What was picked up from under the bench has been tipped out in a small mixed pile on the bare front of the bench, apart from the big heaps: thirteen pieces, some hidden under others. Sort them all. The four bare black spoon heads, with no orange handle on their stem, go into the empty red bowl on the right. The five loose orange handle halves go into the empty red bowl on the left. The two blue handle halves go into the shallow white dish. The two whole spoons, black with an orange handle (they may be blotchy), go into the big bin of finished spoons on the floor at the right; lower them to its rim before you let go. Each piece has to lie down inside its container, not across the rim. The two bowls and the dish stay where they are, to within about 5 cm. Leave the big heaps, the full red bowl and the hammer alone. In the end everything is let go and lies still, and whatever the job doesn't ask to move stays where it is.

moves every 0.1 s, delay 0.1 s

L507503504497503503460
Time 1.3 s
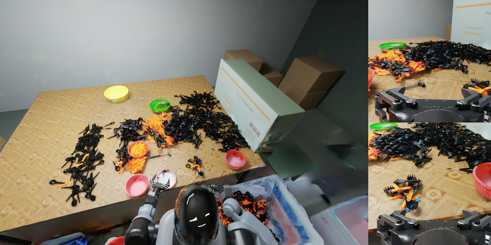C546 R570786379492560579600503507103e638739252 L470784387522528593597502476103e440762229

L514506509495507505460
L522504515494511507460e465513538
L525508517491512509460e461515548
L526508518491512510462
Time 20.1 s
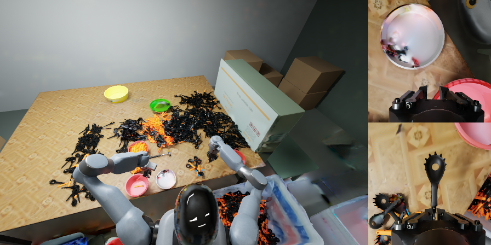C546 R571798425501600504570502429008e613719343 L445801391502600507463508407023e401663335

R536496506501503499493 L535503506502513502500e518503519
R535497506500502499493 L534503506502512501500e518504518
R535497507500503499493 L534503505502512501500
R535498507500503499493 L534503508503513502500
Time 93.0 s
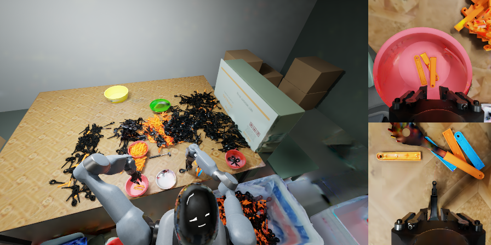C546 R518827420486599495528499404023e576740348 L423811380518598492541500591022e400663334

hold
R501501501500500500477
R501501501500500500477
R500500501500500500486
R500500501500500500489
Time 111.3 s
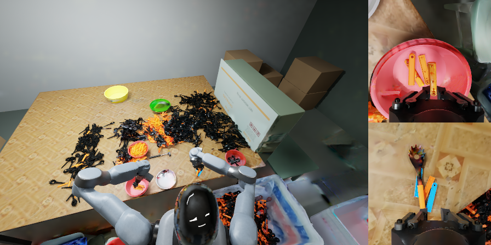C546 R544808409520597509593484467024e600717351 L413813373465594494466481408013e388687328

R491500498499496498500e491483509 L499512501
R489498500500495498500 L499512500
R492499500500497499500 L499510501
R493500499500498499500 L500508501
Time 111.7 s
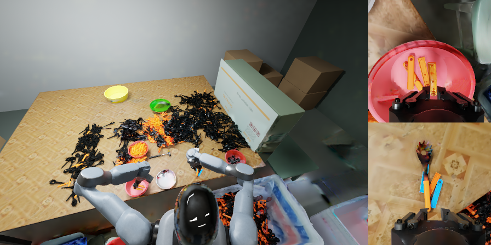C546 R540808408522597509594481472024e597714353 L413817373465594494466481408013e388689329

R493499499500497499500e494491505 L500508501
R494500499500497499500e493489505 L500508501
R494498501 L499508501
R495499500500499500500 L499505501
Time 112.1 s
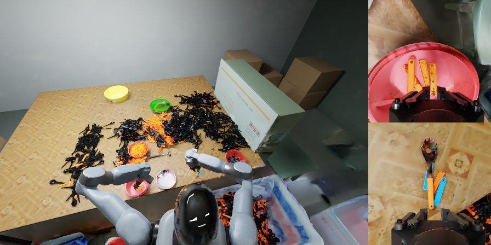C546 R538809407523597510595480474024e595712354 L413820373465594494466481408013e389690331

R497499501 L499503501
L500501502
hold
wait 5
R503513502500498500500 L500500500500501500514
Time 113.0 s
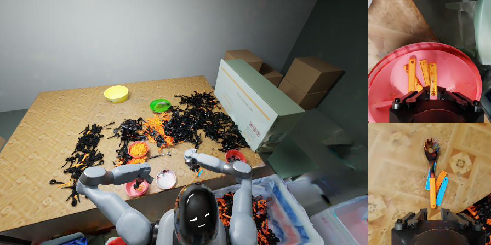C546 R537808407523597510595480475024e595713354 L413821373465593494466481408013e389690331

R506523504 L500500500500501500512
R507522501 L500500500500500500509
R505518501 L500493499
R503516502 L500486499
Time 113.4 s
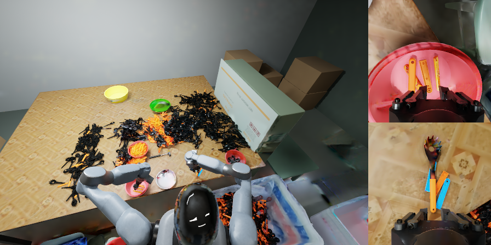C546 R539817409522597510595481477024e594715354 L413819374465593494466481408023e389689330

R504516499 L500485500
R503513500 L500488499
R502510500 L500491499
R502508500 L500492499
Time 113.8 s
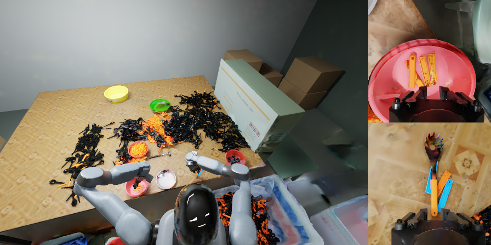C546 R540821409522597510595480477024e594717353 L413814374465594494466482408023e388688328

R502508500 L499492499
R502508500 L499492498
R502509499 L500493498
R502507500 L500494499
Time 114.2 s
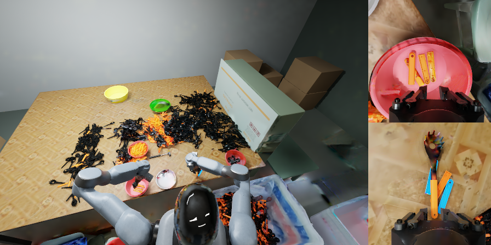C546 R541823409522597510595480477024e593718353 L413812374465594494466482408023e387687327

R501504499 L500497499
hold
hold
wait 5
R500501500500499500476 L499487500
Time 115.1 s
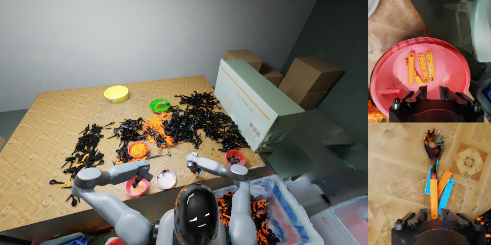C546 R541824409523597510595480477024e593719353 L413811373465594494465481408023e387686326

R500500500500499500476 L499474500
R500493500500500500486 L502469502
R500485500500500500488 L502470501
R499477501500500500488 L501483501
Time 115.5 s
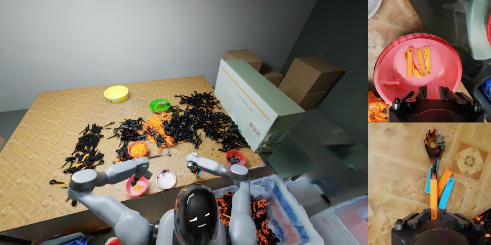C546 R541823408523597510595480477013e594718353 L413800373465593494466481408023e385683323

R497475501501500500488 L501495502e504489503
R496478501 Le506488506
R497484500 L500499502
R498487500
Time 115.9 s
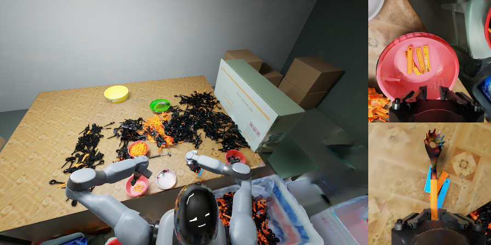C546 R539815408523597510595480478013e595714354 L412798373465593494466481408023e386679323

R498489500
R498490501 Le505490505
R499491501 Le506488506
R499491501 L499498502
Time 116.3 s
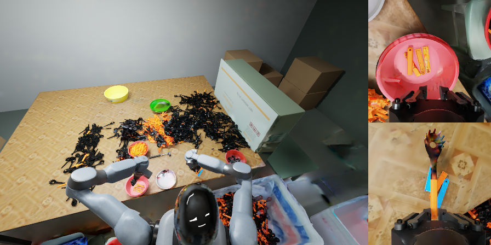C546 R538811408523597510595480478013e595713354 L413798373465593494465481408023e386678323

R499491501
R499491501e498490503
R499494501e498492502
R500497502 Le505492504
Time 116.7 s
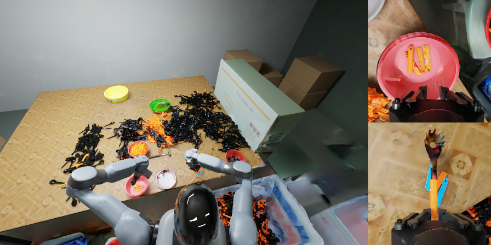C546 R538808408523597510595480477013e595711355 L413798373465593494466481408023e387677324

Le504493504
hold
hold
hold
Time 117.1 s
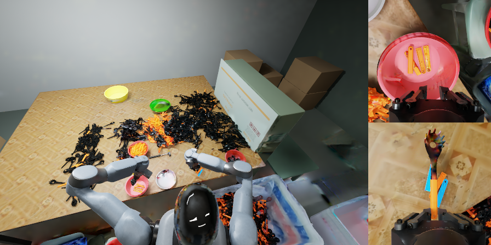C546 R538808408523597510595480477013e597710354 L413798373465593494465481408023e389675326

R512499492500504500490 L514502504500505500500
R524499484500507501490 L528502509501510499500
R532499480500509501490 L535502511502513499500
R530498479501509502490 L535503510501513499500
R527498478501508502490 L535504510501512499500
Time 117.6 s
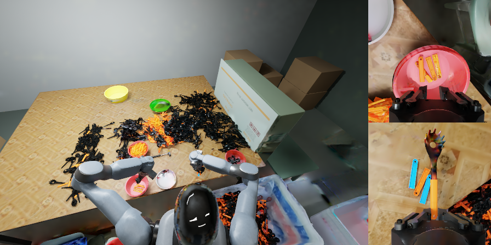C546 R551808400522597509591482464013e608709348 L427799379466594503449484415023e395674333

R527499479501508502490 L534504511501512498500
R527499479501508502490 L534503510501513499500
R528499480500509502490 L534503511502512499500
R527500480500509502490 L535503510502512499500
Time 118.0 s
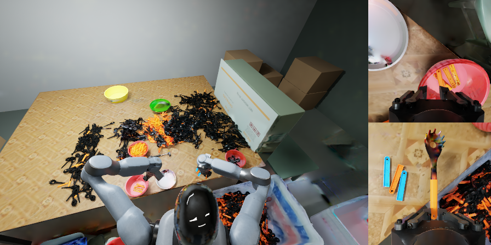C546 R562807393521597507587484453013e619709341 L439800384468594510437487424023e401673340

R527502480501509502490 L534503510501513499500
R527503479501508502490 L534503510501513499500
R528505479501508502490 L533503511502512499500
R528507479501509502490 L534503512502512499500e516507514
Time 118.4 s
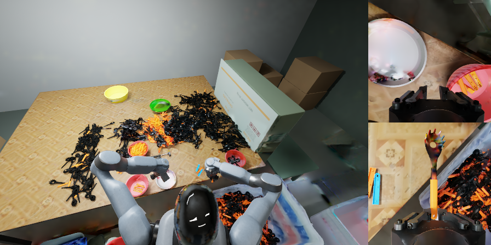C546 R573808385519598506581488442013e629708332 L453801388472594518424489436023e409674347

R528508479500509501490 L533503512501512499500e515508513
R527511480500509501490 L533504510501512499500
R526514481501509502490 L533503512502512499500
R527516480501509502490 L533503511501512499500
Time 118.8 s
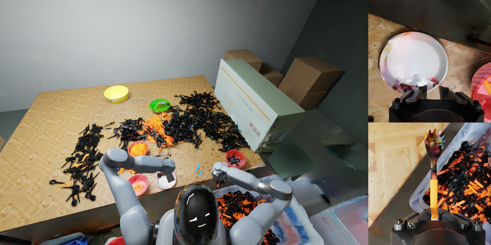C546 R585813378518598505572490432013e637708322 L467802393477594525413492451023e416676353

R525519481500509501490 L533503512501512499500
R523522483500509501490 L534503513502512499500
R522523484501509502490 L533503512502512499500
R522526485501510501490e508513478 L533503512502512499500e516507509
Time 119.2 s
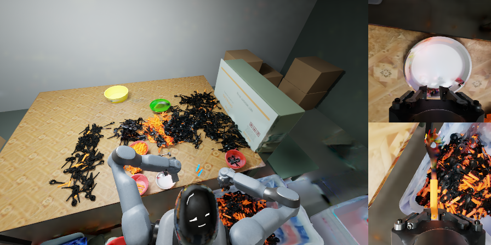C546 R595822371516599504562493422013e642711312 L483804399484594531405494470023e425677358

R520530486500510501490e505517481 L534503513502512499500e516508509
R516531488500509502490 L533503511501511499500
R517531491500509501490 L533502512501511498500
R513533492501510501490 L534502513502512498500
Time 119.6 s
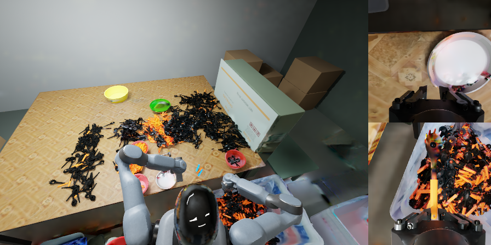C546 R601833367514599503553495415013e644716306 L495804403491593535401496485023e431679362

R512534492501510501490e498521489 L533503512502512499500
R510535492500509502490e496525489 L533503511502512499500
R507536495500510502490 L533503513502511499500
R507535496500510501490 L533503513502511499500
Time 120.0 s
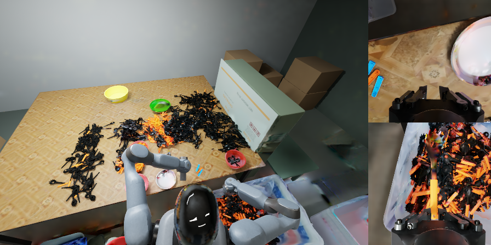C546 R604847364512599503541498409013e642723303 L509806408499592538400498502023e439681364

R505535498501509501490 L534503513502512499500e514513505
R505536499501510501490e490530491 L533503513501512499500e512516505
R504536498500510501490e488534488 L533503511501511499500
R503536496499507501490 L533502513502511499500
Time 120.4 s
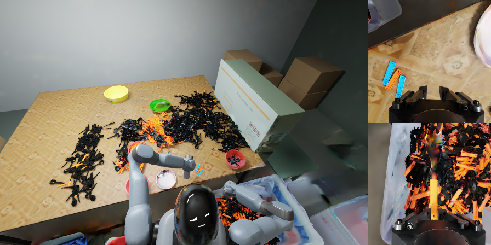C546 R604862364510599502529499404013e638733303 L522807413507591540402499520023e445685366

R504533498 L531502511502510499500
R504528500 L525502510501508499500e508516502
R504523499e489521492 L520502508501507499500e503518502
R503513498e493518488 L510502505500503499500
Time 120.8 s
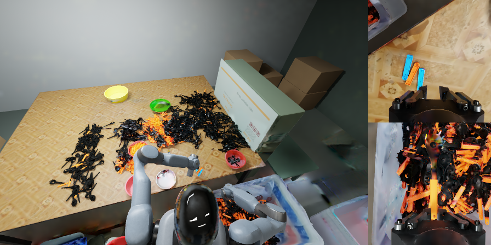C546 R605873365510599503527500404013e634741302 L533807417514590540406500533023e450688368

R501511496 L509502504500503500500
R502511499 L512501504501504500500
R501511500 L511501503501504500500e501512501
R502509500 L508501503e497515500
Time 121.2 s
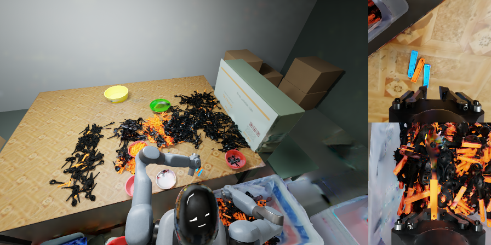C546 R605877364510599502526499404013e631746300 L538807419516590541408499539023e451691368

R502508500e494510493 L507502502499501499500
R502509499e494511492 L507501503500502499500
R500509497 L507501503500503500500
R501508498 L508501501500503500500
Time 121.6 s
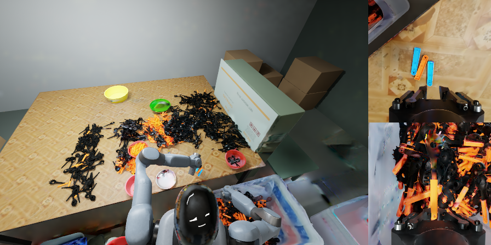C546 R605881364510599502527499404013e629749299 L541808420518590540409500541023e451696368

R502504500 L505501501e498511500
R501502500 Le496511500
L499502499
hold
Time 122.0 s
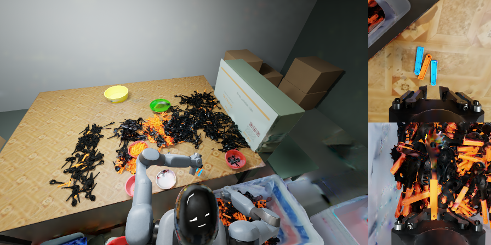C546 R605882364510599502526499404013e629750299 L542808420519590540409500542023e451698368

hold
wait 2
R501500500500500500514 L502513506
R500500500500500500512 L504526512
R500500500500500500510 L502527510
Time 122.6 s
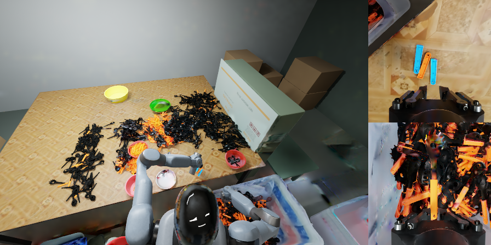C546 R605882364510599502526499404021e629749299 L543813423519590540410500543023e453701368

R500490500 L501522509e505525498
R500482500 L504518509e503526497
R501481501e508495490 L503518506
R499484501e505498491 L503513506
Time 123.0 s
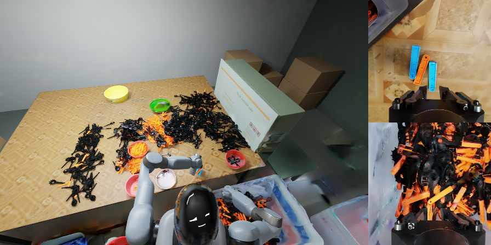C546 R606876364511599502526499404024e631748298 L543821426518590540409500542023e455709367

R498489498 L503510505
R499491498 L502509503e501515497
R500491500 L501508502e499516497
R500491500 L501508502
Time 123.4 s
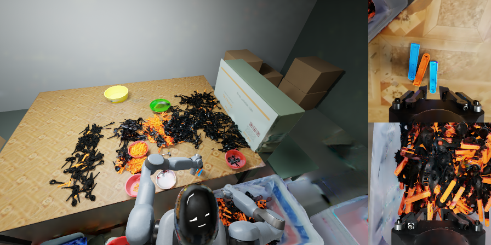C546 R605873363510599502527499404024e632747296 L544824428519590540410500543023e457713367

R500491501 L501508503
R500492500 L503507502
R500493500 L502506501
R500496500 L500504501e498510498
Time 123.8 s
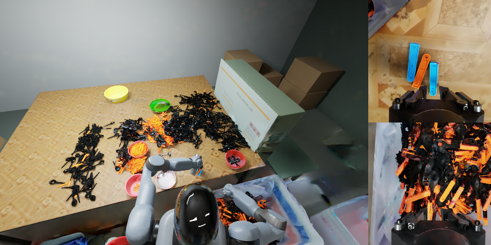C546 R605870363510599502527499404024e633746296 L545827429519590540409500542023e458716366

R500498501e500502496 Le497509498
Re499502496 L500501498
hold
R499500498
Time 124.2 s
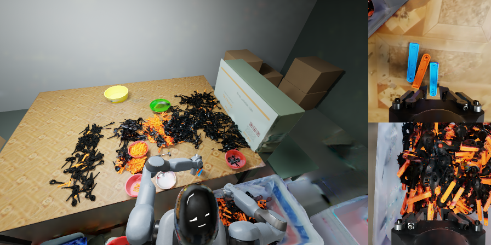C546 R606870364510599502526499404024e633746295 L545827429519590540409500542023e458717366

hold
hold
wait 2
R500485499 L500501500500500500476
R500470500 L500501500500500500476
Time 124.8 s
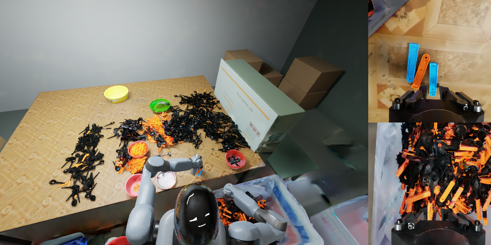C546 R605866363510599501527498404024e635744294 L545827429519590540409500542013e457718366

R501466504 L500500500500500500486
R499466504 L500493500500500500488
R499465501 L499487499500500500488
R500466503e508489491 L500483500500500500488e491500500
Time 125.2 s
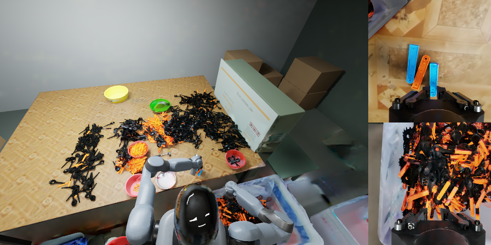C546 R606854363510599501526498404024e638739292 L544825428518590540409500542012e456717366

R499461504e509488491 L499473494e484496500
R499455501 L497463487
R500450503 L497462484
R499448504 L497466484
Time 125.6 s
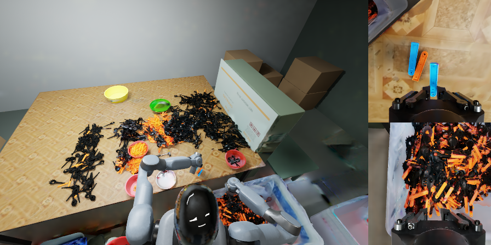C546 R606837363510599501526498404024e642733290 L542812425518590540409499541012e450714366

R498469503 L499482488
R499490503 L502493496
L502499499
hold
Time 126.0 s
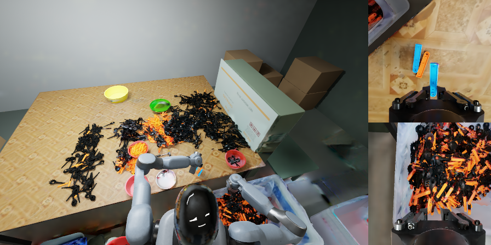C546 R605829364510599502527499404024e644729289 L541808422518590540409500542012e446710366

hold
L489500496
L476501492500498500490
L467502490500497500490
L469502486499498500490
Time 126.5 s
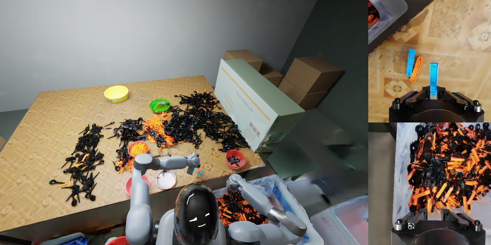C546 R605829364510599502526499404024e644729289 L533809420517590540408500539012e439710364

L474501488499498501490
L473501489500498500490
L470501487500498500490e471503489
L472502488499498501490
